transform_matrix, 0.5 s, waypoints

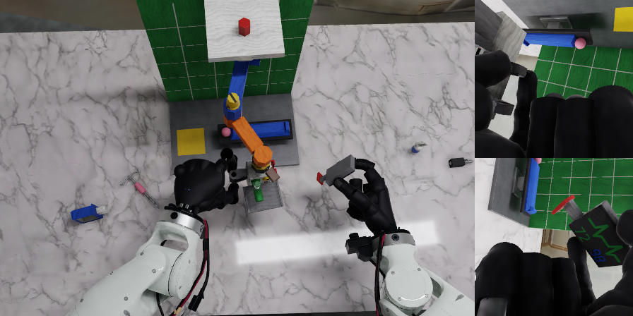R 409 -224 194, 54 78 32, -74 25 62, 41, tips -24 -127 201, -10 -176 195, -30 -137 94, -13 -136 82, 2 -128 80. L 418 -23 160, 15 -75 -65, 99 16 4, 16, tips -27 154 183, -18 167 177, -29 139 86, -18 136 76, 1 130 70. Camera 165 -24 1124, 29 0 -96, -2 -100 0
right matrix: -0.408 -0.738 0.537 0.409 0.569 0.254 0.782 -0.224 -0.714 0.625 0.317 0.194; gripper: 0.041; thumb: -0.024 -0.127 0.201; index: -0.010 -0.176 0.195; middle: -0.030 -0.137 0.094; ring: -0.013 -0.136 0.082; little: 0.002 -0.128 0.080
left matrix: -0.077 0.986 0.149 0.418 0.646 0.163 -0.745 -0.023 -0.759 0.039 -0.650 0.160; gripper: 0.016; thumb: -0.027 0.154 0.183; index: -0.018 0.167 0.177; middle: -0.029 0.139 0.086; ring: -0.018 0.136 0.076; little: 0.001 0.130 0.070

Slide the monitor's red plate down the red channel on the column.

right matrix: -0.448 -0.537 0.715 0.416 0.786 0.143 0.601 -0.185 -0.425 0.832 0.358 0.232; gripper: 0.000
left matrix: -0.077 0.986 0.148 0.418 0.646 0.163 -0.746 -0.023 -0.759 0.039 -0.650 0.161; gripper: 0.000
